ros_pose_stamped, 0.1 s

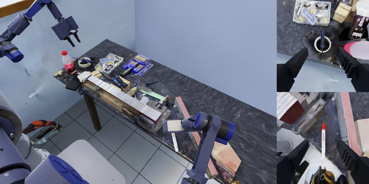R 516 -407 114, 33 32 -89, 70 -71 0, 50. L 589 422 164, 13 -42 -90, -96 -29 0, 50. Camera 86 -555 806, 51 45 -74, 66 -75 0
right_pose: {position: {x: 0.5155, y: -0.4072, z: 0.1141}, orientation: {x: -0.898, y: -0.370, z: -0.219, w: 0.088}}
right_gripper: {position: 0.0496}
left_pose: {position: {x: 0.5891, y: 0.4219, z: 0.1640}, orientation: {x: 0.784, y: -0.578, z: 0.182, w: 0.135}}
left_gripper: {position: 0.0500}

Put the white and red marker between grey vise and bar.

right_pose: {position: {x: 0.5129, y: -0.4092, z: 0.1250}, orientation: {x: -0.899, y: -0.370, z: -0.217, w: 0.088}}
right_gripper: {position: 0.0503}
left_pose: {position: {x: 0.5891, y: 0.4219, z: 0.1638}, orientation: {x: 0.784, y: -0.579, z: 0.181, w: 0.136}}
left_gripper: {position: 0.0498}
